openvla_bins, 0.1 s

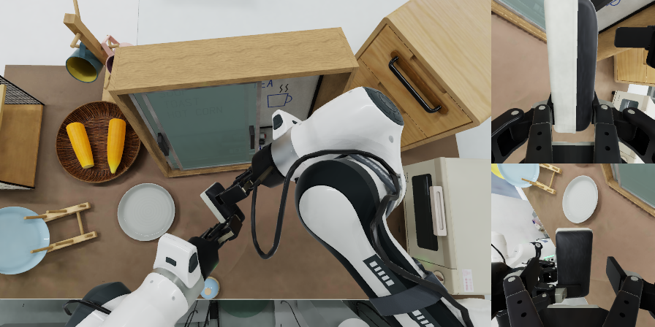R -35 59 572, -63 40 66, 50 -44 75, 78. L -30 126 608, 46 -41 79, 66 -44 -61, 36. Camera 891, 2 -15 -99

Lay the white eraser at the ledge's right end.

125 130 131 128 128 128 227 128 128 128 128 128 128 0
